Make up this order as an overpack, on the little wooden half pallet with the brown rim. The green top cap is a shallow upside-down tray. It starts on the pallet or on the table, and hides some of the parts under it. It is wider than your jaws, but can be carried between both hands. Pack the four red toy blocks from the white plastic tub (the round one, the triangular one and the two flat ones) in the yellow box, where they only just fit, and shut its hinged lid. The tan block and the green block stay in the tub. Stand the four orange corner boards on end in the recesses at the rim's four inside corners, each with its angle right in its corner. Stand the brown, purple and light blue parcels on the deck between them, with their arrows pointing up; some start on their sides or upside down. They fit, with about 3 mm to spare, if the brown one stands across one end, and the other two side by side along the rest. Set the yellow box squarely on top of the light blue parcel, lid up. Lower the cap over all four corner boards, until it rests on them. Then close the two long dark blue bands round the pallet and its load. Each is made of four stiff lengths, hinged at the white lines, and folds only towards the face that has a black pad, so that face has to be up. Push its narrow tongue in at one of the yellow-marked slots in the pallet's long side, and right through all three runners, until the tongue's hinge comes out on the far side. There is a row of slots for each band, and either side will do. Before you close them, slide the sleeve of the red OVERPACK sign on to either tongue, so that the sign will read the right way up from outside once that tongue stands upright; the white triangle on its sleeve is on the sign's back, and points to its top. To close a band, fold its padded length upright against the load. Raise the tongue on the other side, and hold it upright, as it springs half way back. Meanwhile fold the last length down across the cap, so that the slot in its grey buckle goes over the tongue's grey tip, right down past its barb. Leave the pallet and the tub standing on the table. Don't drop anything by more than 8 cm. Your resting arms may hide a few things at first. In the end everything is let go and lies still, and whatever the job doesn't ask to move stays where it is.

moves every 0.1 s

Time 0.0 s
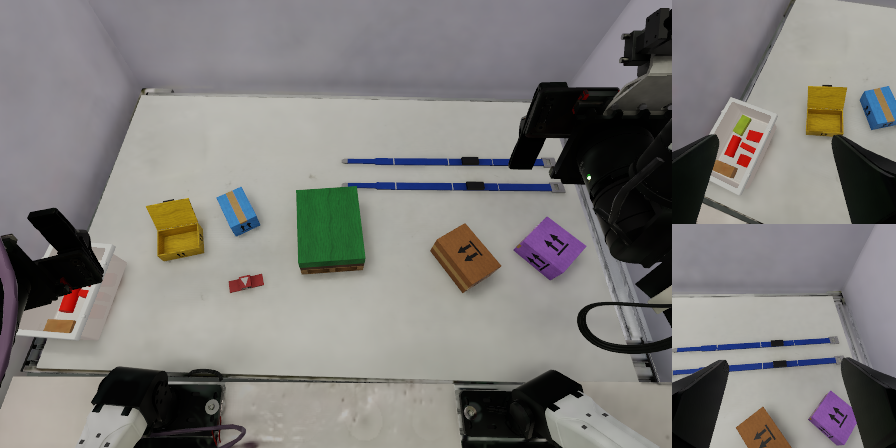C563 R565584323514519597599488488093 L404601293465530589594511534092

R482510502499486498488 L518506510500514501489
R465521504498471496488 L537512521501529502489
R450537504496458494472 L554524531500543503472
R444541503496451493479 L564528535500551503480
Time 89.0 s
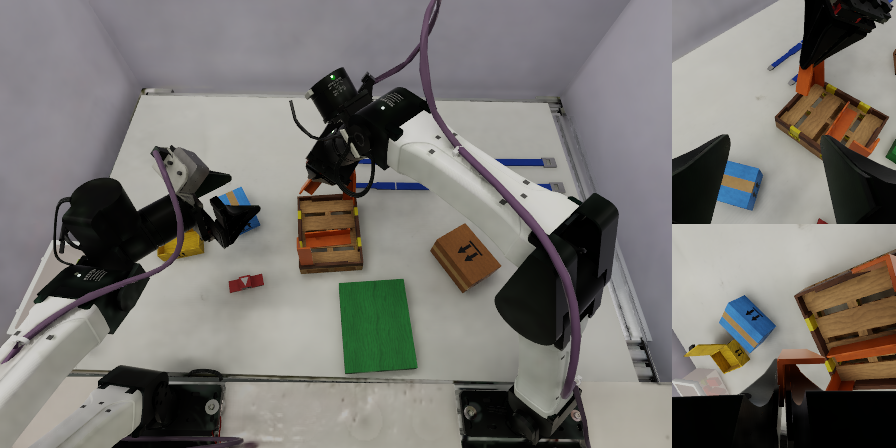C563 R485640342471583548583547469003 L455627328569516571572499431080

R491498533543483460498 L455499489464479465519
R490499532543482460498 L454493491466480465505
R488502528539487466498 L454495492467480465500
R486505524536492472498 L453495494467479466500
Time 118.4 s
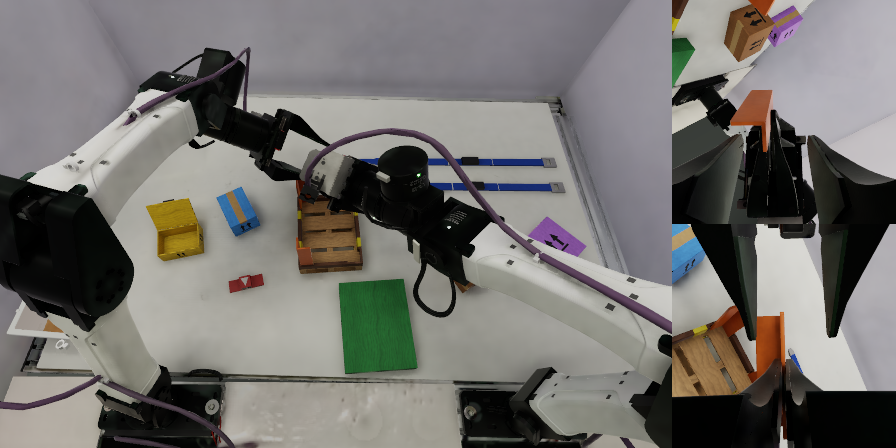C563 R496630337433535565538441571003 L489627341582557503539440570051

L499508500499498502500
L497508501500498502500
L497508501500498503500
L497508501500498503500
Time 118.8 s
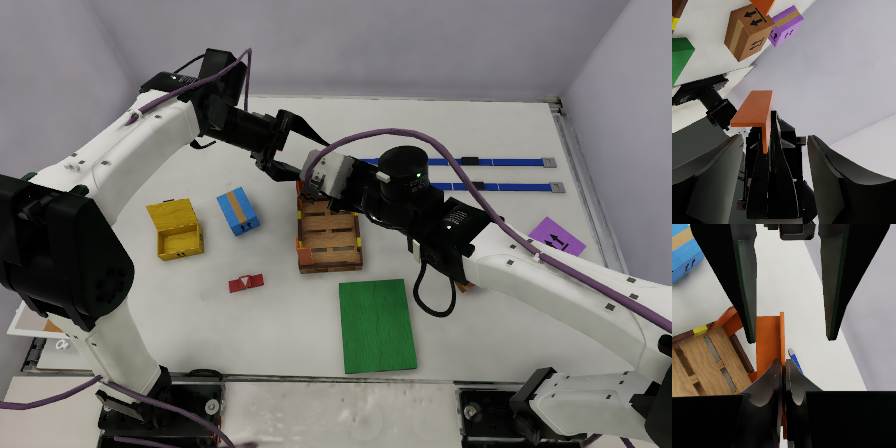C563 R496630337433535565538441571003 L490627341582557503539441570051

L497507500
L498505500
L498501500
L499498500
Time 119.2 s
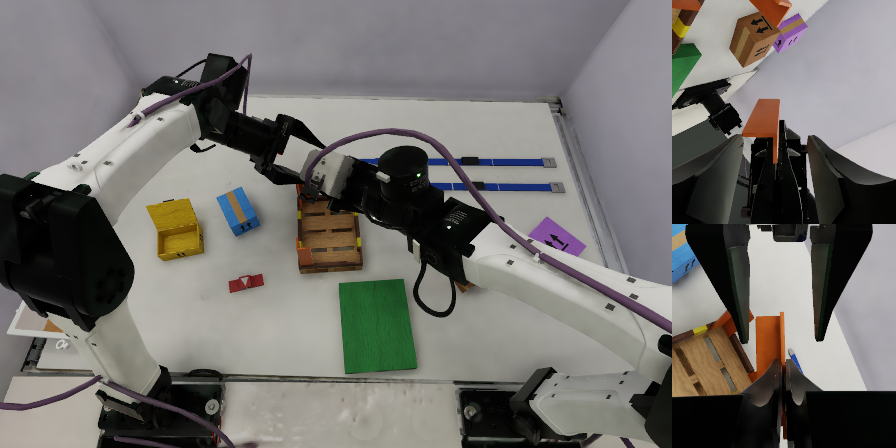C563 R496630337433535565538441571003 L489630341580559503540442572051

L499496500
L500496500
L499496499
L500496499
L500496499
L500496499
L500497499
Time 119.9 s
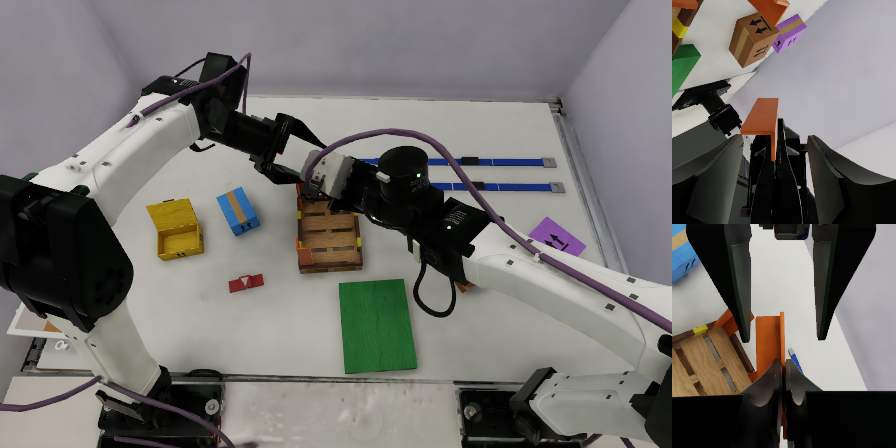C563 R496630337433535565538441571003 L489629341581559504539442571051

hold
hold
hold
hold
L500500500500500499460
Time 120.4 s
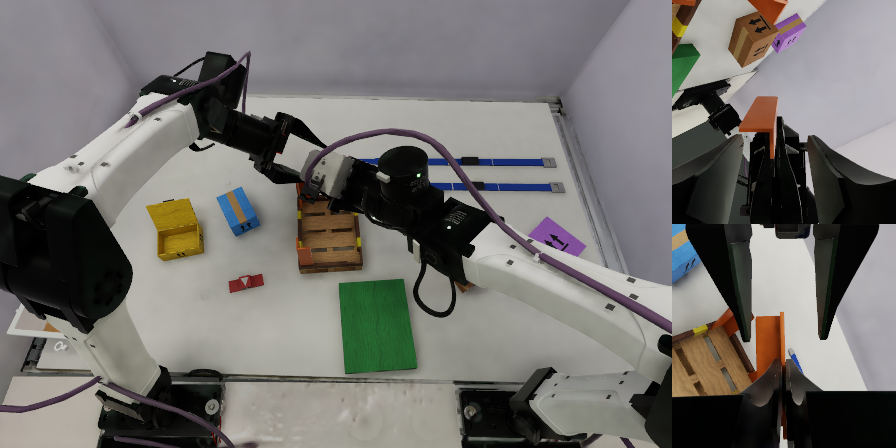C563 R496630337433535565538441571003 L489629341581559504539441571046

L500500500500500499460
L500500500500500499460
L501500500500501500487
L501499500500501499495
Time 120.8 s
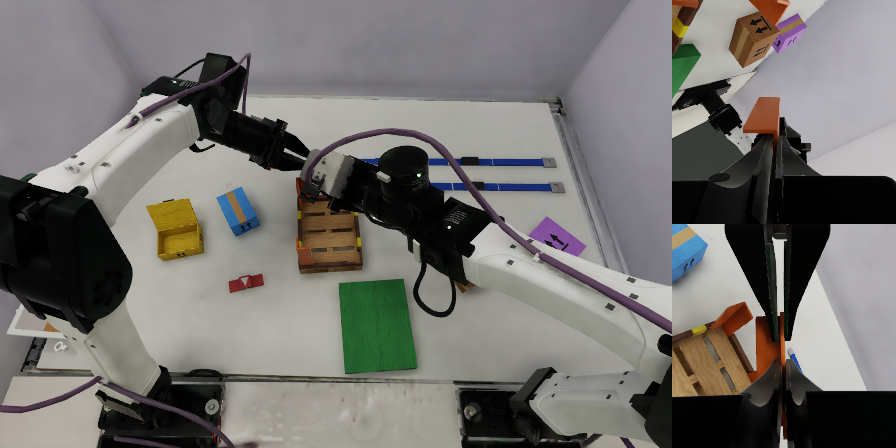C563 R496630338433535565538441571003 L489629341581559504539442571003

hold
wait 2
R499500500500500499518
R499500500500500500518
R499500500500500500516
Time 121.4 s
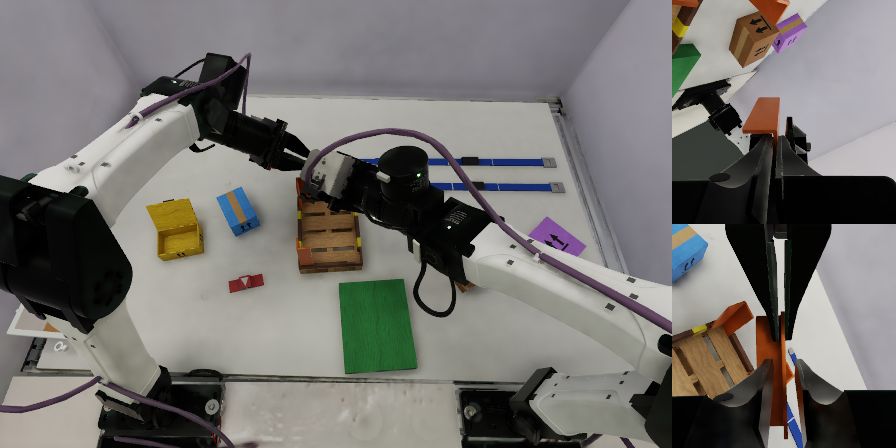C563 R496630338433535565538441571018 L489629341581559504539442571002

hold
hold
hold
hold
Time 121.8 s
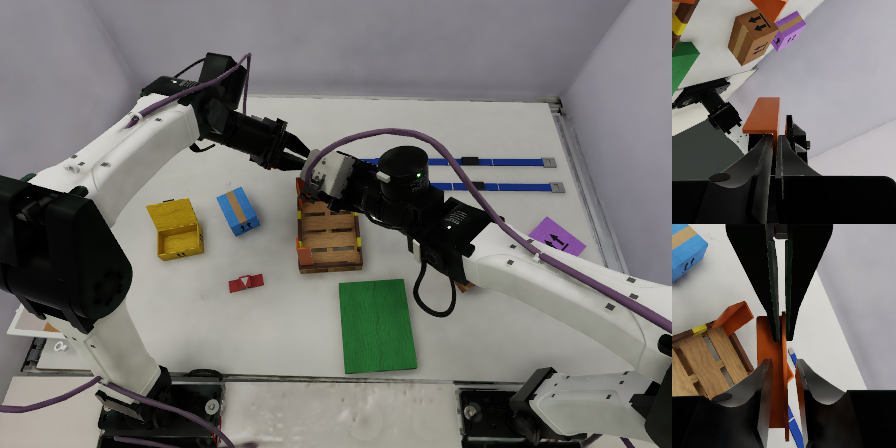C563 R496630338433535565538441571019 L489629341581558503539441571002

R503503499499500499500
R506506498497501497500
R512503493497501497500 L500502500
R516501489498500498500 L500503500
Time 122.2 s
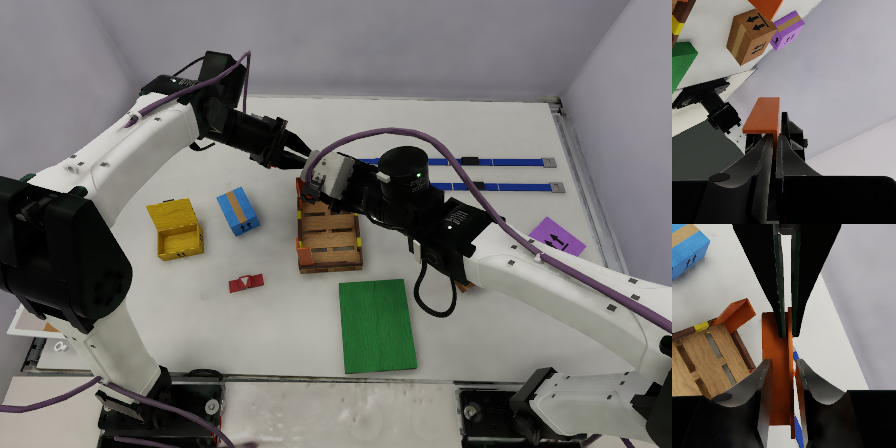C563 R497630337433537565538442572019 L489628341581558504539441570003

R518499487498501498500 L500503500
R517497489 L500503500
R512495492 L500503500
R510497494500500500500 L500502500
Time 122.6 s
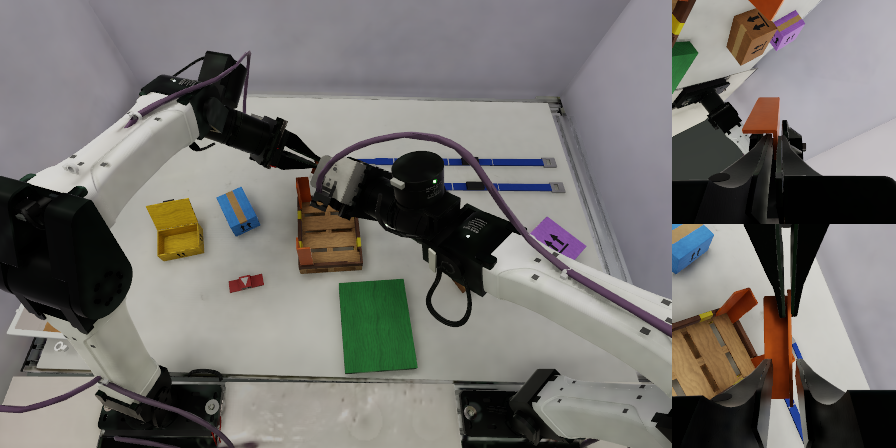C563 R501628333434537565538442572019 L489628341581558504539441571003

R509498495 L499502500
R509497495501500500500 L500503500
R508494496 L500502500
R508494496501500501500 L500502500
